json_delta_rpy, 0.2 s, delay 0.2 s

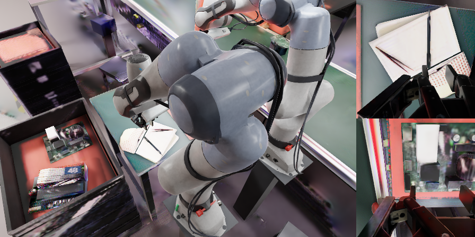R 640 -298 160, 11 5 -99, -1 100 5, 66. L 344 225 151, 0 0 -100, -13 99 0, 30. Camera -248 475 940, 53 -37 -76, -56 -83 0

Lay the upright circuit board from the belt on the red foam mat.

{"right": {"position": {"x": -0.7, "y": 0.1, "z": -0.1}}}
